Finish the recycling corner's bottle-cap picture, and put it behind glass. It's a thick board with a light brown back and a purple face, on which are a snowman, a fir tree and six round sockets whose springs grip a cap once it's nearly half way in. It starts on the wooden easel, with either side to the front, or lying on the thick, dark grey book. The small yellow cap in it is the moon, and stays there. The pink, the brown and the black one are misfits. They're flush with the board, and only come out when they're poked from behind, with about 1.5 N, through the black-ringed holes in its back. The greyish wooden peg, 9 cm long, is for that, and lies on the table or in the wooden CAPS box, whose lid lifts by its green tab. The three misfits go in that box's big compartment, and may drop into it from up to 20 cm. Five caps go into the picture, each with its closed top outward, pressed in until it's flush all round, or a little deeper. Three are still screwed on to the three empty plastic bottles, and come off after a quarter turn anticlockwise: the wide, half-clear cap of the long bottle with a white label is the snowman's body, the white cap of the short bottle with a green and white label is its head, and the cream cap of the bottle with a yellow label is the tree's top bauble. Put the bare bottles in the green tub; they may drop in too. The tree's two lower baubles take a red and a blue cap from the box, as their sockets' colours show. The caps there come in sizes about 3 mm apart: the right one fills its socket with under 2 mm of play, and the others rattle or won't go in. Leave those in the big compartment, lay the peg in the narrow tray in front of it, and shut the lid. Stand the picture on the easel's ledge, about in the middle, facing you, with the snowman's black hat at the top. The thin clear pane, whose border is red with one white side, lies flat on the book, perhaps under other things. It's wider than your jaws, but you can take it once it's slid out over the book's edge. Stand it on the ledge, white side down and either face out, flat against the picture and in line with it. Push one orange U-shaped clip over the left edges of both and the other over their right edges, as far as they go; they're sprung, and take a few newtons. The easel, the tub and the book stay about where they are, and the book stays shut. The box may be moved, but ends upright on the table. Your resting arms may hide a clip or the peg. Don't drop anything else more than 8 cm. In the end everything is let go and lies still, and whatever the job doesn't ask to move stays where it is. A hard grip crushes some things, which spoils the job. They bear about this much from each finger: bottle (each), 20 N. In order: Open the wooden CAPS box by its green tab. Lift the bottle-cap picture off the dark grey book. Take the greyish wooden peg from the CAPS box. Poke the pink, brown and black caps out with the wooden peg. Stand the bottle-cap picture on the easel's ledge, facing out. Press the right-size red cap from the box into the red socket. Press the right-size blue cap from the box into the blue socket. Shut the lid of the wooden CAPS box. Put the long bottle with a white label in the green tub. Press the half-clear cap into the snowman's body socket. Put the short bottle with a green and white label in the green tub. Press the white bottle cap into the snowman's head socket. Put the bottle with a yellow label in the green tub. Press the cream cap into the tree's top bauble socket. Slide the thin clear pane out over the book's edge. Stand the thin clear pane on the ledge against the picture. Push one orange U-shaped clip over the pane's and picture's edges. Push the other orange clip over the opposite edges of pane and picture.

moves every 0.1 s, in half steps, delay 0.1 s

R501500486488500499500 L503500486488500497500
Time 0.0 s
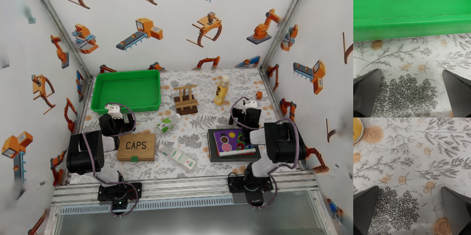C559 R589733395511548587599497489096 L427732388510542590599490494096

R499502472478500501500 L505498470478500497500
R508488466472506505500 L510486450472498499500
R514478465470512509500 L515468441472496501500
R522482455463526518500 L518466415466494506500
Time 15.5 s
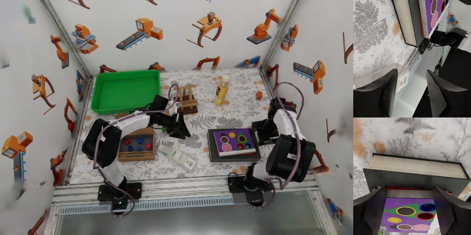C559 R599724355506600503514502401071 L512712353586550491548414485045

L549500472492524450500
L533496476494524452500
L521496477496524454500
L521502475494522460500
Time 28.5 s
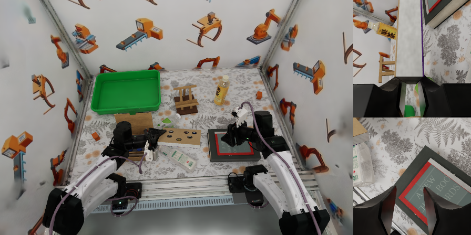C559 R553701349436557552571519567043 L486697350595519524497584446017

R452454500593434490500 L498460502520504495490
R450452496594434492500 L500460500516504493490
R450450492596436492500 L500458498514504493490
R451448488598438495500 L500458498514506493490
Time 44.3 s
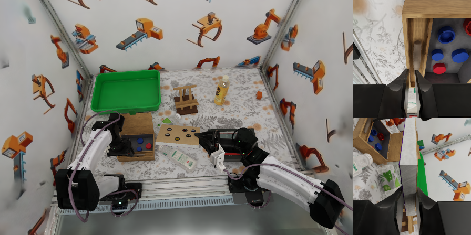C559 R518688338401505514502410544017 L444722333500600497497503600009

L509518524512500499500
L509516526512498499500
L507516528512498499500
L507514526512498499500
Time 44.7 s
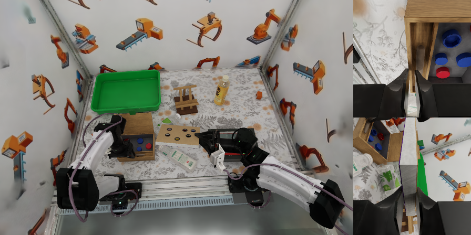C559 R518688338401505514502410544017 L444725333500600496497503600009

L507514526512498499500
L507514526512500499500
L505514526512500499500
L505516526512500499500
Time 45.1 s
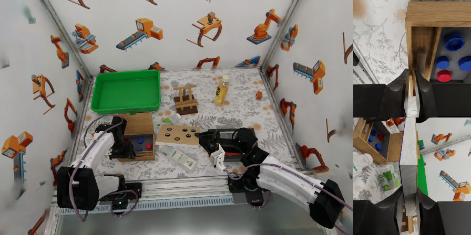C559 R518688338401505514502410544017 L445727332500600496497504600009

L505510526512500499500
L505504526512500499500
L505500526512500499500
L505500526510500498500
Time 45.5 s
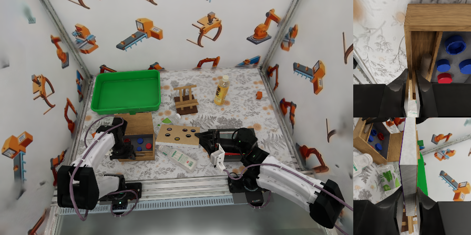C559 R518688338401505514502410544017 L445729332500600497497503600009

L505500526510500498500
L505500526510500498500
L503498522510500498500
L503498522510498498500
L503498518508498498500
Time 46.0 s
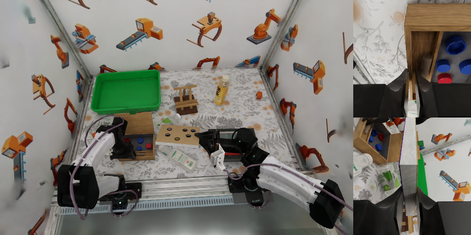C559 R518688338401505514502410544017 L445729333500600498497502600009

L501498512506498498500
L502498506
hold
hold
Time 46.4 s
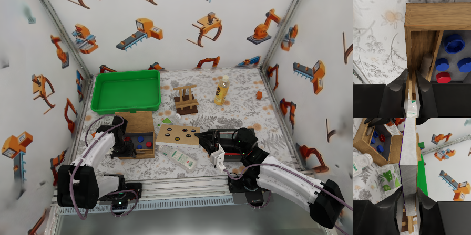C559 R518688338401505514502410544017 L445729335500600501497499600009

hold
L500498498500500500495
L500498498500500500495
hold
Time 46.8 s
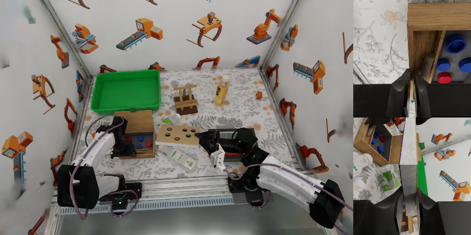C559 R518688338401505514502410544017 L445729335500600501496499600005

hold
hold
L500500498500500500507
hold
hold
